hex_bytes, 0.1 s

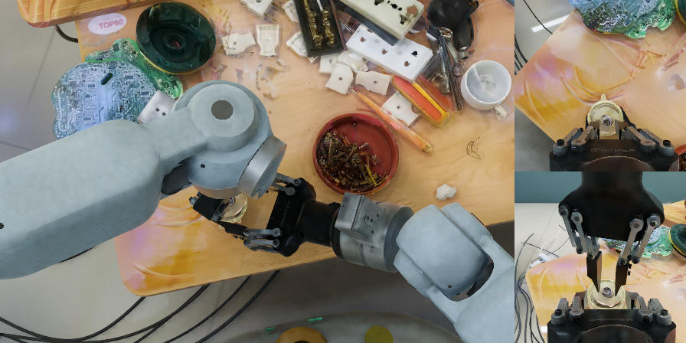R -40 1038 208, -80 53 28, 33 0 94, 52. L -36 1020 208, 0 100 0, 58 0 82, 22. Camera 1061, 0 97 23, 100 0 0

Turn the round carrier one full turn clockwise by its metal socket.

8008008008008008009E4800800800800800800D24
